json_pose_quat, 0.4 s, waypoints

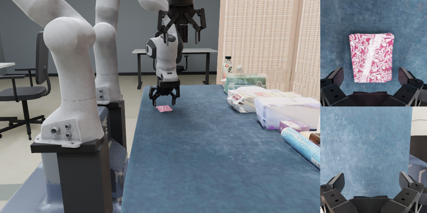R 338 -254 330, 4 -1 -100, -100 -1 -4, 85. L 287 132 22, -6 23 -97, -97 -23 0, 85. Camera 265 -1096 366, 0 96 -28, 100 -1 -1
{"right": {"position": [0.338, -0.254, 0.330], "rotation": [0.011, -0.710, 0.704, -0.015], "gripper": 0.085}, "left": {"position": [0.287, 0.132, 0.022], "rotation": [0.072, -0.779, 0.615, 0.095], "gripper": 0.085}}

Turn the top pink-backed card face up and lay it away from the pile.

{"left": {"position": [0.288, 0.132, 0.021], "rotation": [0.073, -0.780, 0.615, 0.094], "gripper": 0.082}}
